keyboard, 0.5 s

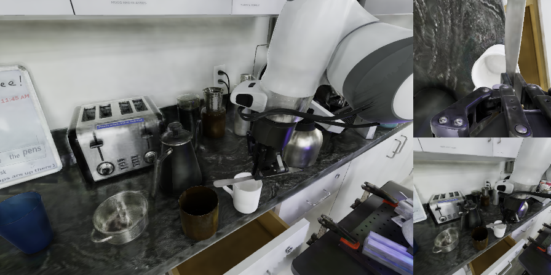R 112 307 364, -7 98 17, 27 18 -94, 11. Camera 434, -1 49 87, 100 3 0

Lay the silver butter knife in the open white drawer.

> a20 f37 s56 i3 q9 j1 x11
